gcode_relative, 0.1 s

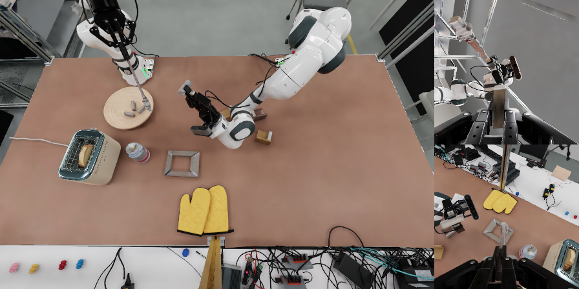R 373 -267 525, 59 19 -78, 48 -87 15, 8. L 410 -94 406, -34 -58 74, 38 64 67, 17. Camera 828 28 931, -35 -1 -94, 0 100 -1

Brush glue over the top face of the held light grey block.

T1 G91 G1 X-10.2 Y11.2 Z7.8 A-1.1 B-2.6 C2.5 S0.0
T2 G91 G1 X0.0 Y0.0 Z0.0 A0.0 B0.0 C0.0 S0.4
